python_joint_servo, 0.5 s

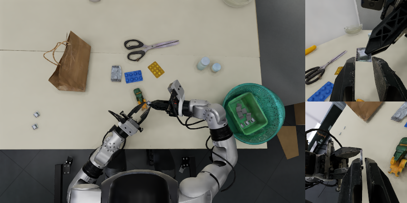R joints -43 -49 17 1 86 66 29, 275 -41 131, 14 93 -34, 62 -35 -70, 3. L joints -3 21 -31 -27 0 4 -6, 267 -18 124, 74 -67 7, -64 -73 -22, 19. Camera 163 4 855, 17 -6 -98, 0 -100 6
right.servo_j([-0.743, -0.857, 0.290, 0.010, 1.496, 1.148, 0.506])
right.gripper.move(0.003)
left.servo_j([-0.059, 0.363, -0.539, -0.464, -0.007, 0.077, -0.107])
left.gripper.move(0.019)

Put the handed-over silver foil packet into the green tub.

right.servo_j([-0.687, -0.965, 0.231, -0.038, 1.501, 1.136, 0.541])
right.gripper.move(0.000)
left.servo_j([0.161, 0.467, -0.427, -0.594, -0.071, 0.034, -0.096])
left.gripper.move(0.034)
